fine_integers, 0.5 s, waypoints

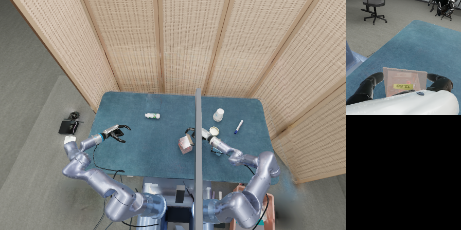R 405 -51 165, -36 81 -46, 89 45 11, 77, tips -1 84 132, -10 148 142, -21 78 98, -34 85 78, -49 82 68. L 382 356 194, -18 -94 -29, 96 -10 -26, 90, tips -11 74 138, -1 151 141, 12 80 93, 28 85 80, 45 83 72. Camera -24 42 1208, 50 2 -87, 7 -100 2
40465,-5133,16500,-10634,-18623,-7770,7732,-128,8397,13183,-969,14752,14239,-2087,7751,9836,-3380,8495,7798,-4944,8197,6838,38173,35623,19406,14238,15653,-13375,9047,-1106,7369,13825,-125,15118,14118,1209,8019,9294,2786,8543,7990,4457,8293,7158

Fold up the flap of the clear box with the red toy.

41078,-6471,16620,-9301,-16536,-8970,5210,-134,8361,13216,-970,14748,14240,-2087,7751,9836,-3380,8496,7798,-4944,8198,6838,38174,35623,19407,14233,15650,-13381,9580,-1106,7399,13807,-119,15068,14129,1208,8019,9293,2786,8544,7989,4456,8293,7157
